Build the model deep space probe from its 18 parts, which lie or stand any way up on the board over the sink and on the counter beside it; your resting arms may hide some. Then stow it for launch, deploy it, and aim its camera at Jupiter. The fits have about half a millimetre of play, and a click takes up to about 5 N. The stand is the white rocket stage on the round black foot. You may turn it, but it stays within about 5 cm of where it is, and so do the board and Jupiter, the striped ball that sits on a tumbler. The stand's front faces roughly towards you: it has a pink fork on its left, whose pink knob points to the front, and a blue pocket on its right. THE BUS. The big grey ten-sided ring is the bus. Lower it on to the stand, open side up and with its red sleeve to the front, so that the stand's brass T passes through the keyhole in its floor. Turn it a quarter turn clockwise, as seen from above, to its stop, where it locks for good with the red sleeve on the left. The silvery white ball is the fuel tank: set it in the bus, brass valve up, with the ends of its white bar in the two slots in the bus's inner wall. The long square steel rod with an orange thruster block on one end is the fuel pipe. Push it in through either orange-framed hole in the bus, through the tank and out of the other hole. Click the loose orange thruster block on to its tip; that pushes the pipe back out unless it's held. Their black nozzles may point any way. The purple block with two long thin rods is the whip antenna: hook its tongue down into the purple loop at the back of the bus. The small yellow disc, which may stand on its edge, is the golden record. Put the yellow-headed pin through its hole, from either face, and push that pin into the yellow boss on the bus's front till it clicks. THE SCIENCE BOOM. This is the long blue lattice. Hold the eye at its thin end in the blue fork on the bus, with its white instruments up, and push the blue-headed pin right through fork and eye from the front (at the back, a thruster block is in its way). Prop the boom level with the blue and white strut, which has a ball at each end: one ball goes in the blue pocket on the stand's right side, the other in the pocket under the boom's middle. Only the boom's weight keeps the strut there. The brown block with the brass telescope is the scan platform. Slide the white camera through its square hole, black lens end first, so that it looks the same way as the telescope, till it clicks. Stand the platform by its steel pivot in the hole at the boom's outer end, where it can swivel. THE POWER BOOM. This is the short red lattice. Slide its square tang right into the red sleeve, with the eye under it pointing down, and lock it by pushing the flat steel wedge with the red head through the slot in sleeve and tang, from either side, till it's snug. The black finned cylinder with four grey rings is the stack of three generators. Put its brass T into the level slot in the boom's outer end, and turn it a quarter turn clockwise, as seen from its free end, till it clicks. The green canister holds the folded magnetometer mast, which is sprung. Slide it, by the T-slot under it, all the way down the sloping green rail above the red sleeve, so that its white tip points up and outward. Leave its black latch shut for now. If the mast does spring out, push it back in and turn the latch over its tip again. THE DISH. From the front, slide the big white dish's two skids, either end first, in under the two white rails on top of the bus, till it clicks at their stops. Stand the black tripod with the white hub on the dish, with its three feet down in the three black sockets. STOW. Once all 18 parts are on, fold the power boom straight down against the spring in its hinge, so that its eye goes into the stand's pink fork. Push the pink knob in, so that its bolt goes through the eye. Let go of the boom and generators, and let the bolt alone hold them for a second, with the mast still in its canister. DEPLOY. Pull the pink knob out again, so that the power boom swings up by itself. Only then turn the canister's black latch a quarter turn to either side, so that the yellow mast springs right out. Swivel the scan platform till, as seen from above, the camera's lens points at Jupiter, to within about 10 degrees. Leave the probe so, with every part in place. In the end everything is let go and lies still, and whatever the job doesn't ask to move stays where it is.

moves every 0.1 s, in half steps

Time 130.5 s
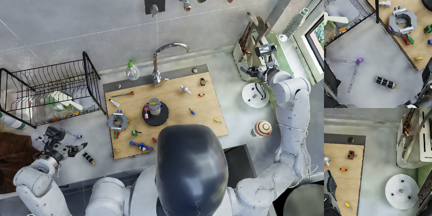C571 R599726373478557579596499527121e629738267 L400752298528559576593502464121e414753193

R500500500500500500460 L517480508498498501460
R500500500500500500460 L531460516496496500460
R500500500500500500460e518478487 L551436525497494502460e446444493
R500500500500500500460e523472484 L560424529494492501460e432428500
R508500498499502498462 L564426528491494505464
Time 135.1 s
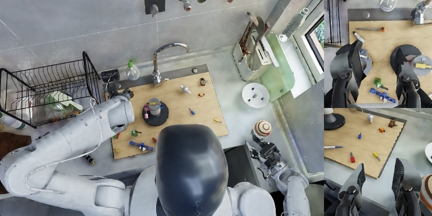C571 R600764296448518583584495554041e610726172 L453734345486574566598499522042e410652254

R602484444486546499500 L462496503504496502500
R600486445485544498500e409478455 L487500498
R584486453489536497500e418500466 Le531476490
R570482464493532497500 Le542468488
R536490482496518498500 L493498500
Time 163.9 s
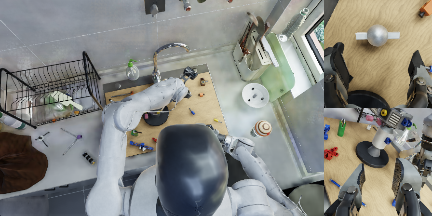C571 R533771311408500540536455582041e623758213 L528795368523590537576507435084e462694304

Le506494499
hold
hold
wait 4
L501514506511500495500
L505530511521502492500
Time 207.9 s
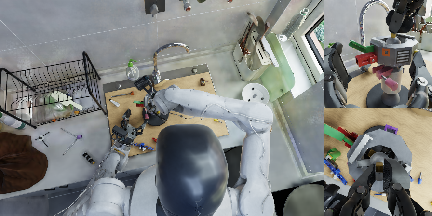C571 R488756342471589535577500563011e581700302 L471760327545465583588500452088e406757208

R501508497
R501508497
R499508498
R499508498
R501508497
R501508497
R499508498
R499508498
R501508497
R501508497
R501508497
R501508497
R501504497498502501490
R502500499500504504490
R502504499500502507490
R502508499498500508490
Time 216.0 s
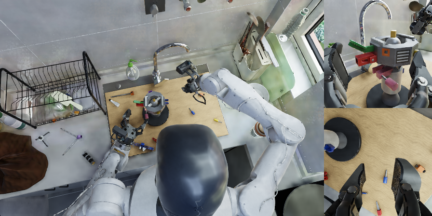C571 R528766363454584530575518564039e613713291 L471760327545465583588500452088e406757208

R586568552496502509500
R585572551494502509500
R583572550495502508500
R579570548495502508500e494540499
R578568546495500508500e486540504
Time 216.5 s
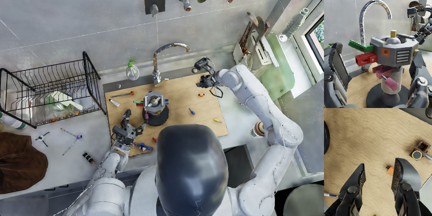C571 R549782375447581526572526564039e614721289 L471760327545465583588500452088e406757208

R561554538495502508500
R547544530496502505500
R522522517
R507510507
hold
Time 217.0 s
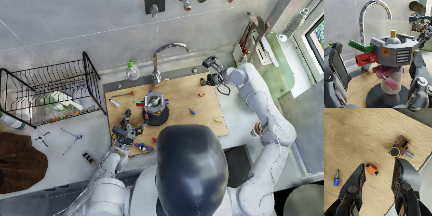C571 R557789380445580525572529563039e612724290 L471760327545465583588500452088e406757208

hold
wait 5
R498504489502510496508
R498508478504520491508
R500514465503522489506
R500516462502526487500
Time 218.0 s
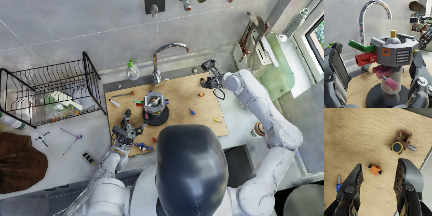C571 R556790377455582535582524552047e617724286 L471760327545465583588500452088e406757208

R499516461502528485500
R496514460503526486500
R496514460503526486500
R498516459503528486500
R494516459503528486500
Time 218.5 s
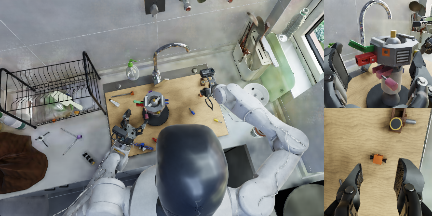C571 R556794368477585547596511526047e621725282 L471760327545465583588500452088e406757208

R494518459502528485500
R493514462502524487500
R489512467501520490500
R493508481501512494500
R493504493
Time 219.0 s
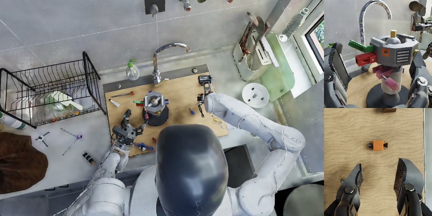C571 R555796361494586551600503508047e619727283 L471760327545465583588500452088e406757208

hold
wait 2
R498524513501498497500
R495546526501496497500
R495554526
R497550525
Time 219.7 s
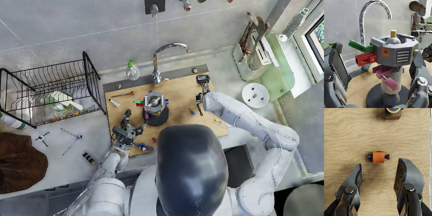C571 R554804366493585552599501510047e616730285 L471760327545465583588500452088e406757208

R497536518
R498526508
R499512503
R500506500
hold
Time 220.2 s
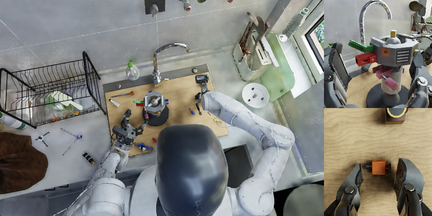C571 R554808368494586551599501510047e614732286 L471760327545465583588500452088e406757208

hold
R500500500499498498460
R500500500499498498460
R500500500500500500465
R500500500500500500467
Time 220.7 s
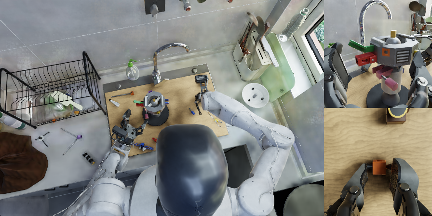C571 R554808368494586551599501511033e614732286 L471760327545465583588500452088e406757208

R500500500500500500467
R500500500500500500467
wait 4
R500486500
R500474500
R501456502
R504446502
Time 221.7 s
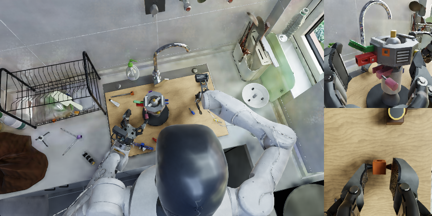C571 R554803368494586551599501511033e614730287 L471760327545465583588500452088e406757208

R502462503
R502484503
hold
hold
L488500503495502510460
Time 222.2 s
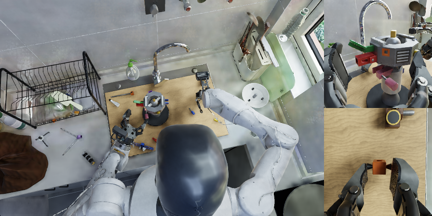C571 R554800369494586551599501511033e615728287 L471760328545467583588501452081e405755208

L474500507488504519460
L456494508483506529460
L450494510478508537476
L452496513477510542488
L457502515477510542500
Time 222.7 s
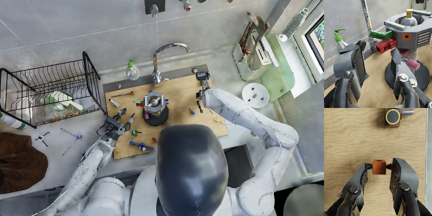C571 R554800368494586551599501511033e615728287 L459761330556498583582516445033e391738210

L467508518477510542500
L476512522475510544500
L481512526475510544500
L484512527477510542500
L485512528477510542500e475448570
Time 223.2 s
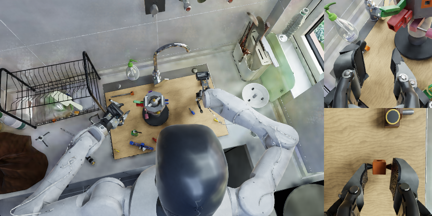C571 R554800368494586551599501511033e615728287 L453766336555541573567530433033e383721222

L484514531477510542500
L485512533480510540500
L487516532479510539500
L490522537479508539500
L490524541479508539500
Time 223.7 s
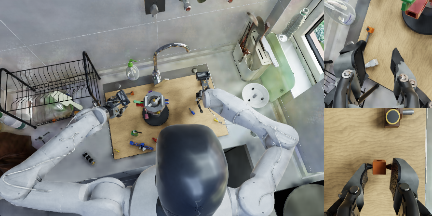C571 R554800368494586551599501511033e615728287 L449770344541571558550536421033e383695249

L492530545478510537500
L494532551478508537500
L497536560478508540500
L502538567478510540500
L505542570476510541500
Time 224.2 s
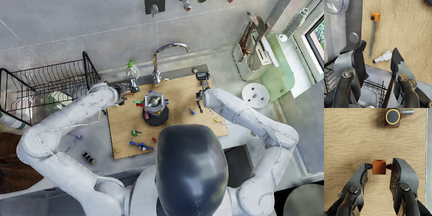C571 R554800368494586551599501511033e615728287 L447777356519590540534533412033e401677276

L507548569476510541500
L522558555478510540500
L532570541478508537500
L539566525481506530500
L535556518485504526500
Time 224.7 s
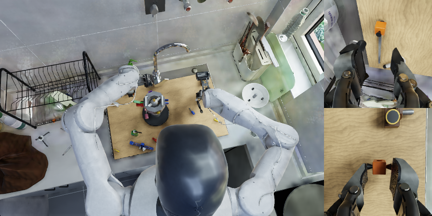C571 R554800368494586551599501511033e615728287 L453792369487597519517521404033e432686299

L520532509491504512500e541540521
L509512504e506518506
hold
hold
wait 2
L496526505490502499500
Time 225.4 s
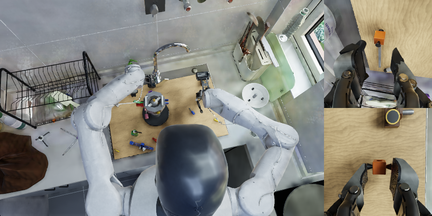C571 R554800368494586551599501511033e615728287 L454795370484597515514518403033e437692302

L491552508478502499500
L493560507483500499500
L494554506492500498500
L495538503
L497528502
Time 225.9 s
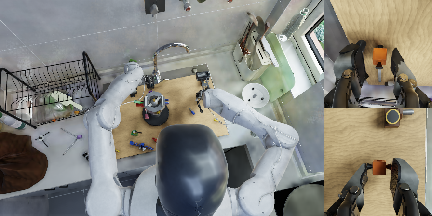C571 R554800368494586551599501511033e615728287 L452807371485599505514507401033e443705305

L500514500
L501504497e510494501
Le508492502
hold
hold
